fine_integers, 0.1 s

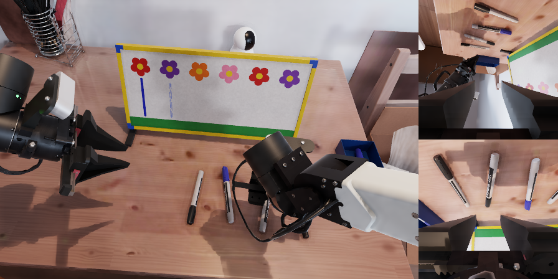R 302 -138 93, 55 -7 -83, 12 99 0, 37. L 274 134 215, 23 -78 -58, 95 32 -5, 33. Camera 2 -11 586, 65 1 -76, 5 -100 3
30225,-13773,9257,1515,25545,-491,3744,27411,13413,21497,13195,18798,-7313,3344

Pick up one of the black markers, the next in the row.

29549,-10361,9457,1588,25155,-554,3844,27411,13829,21596,12908,18850,-7161,3428
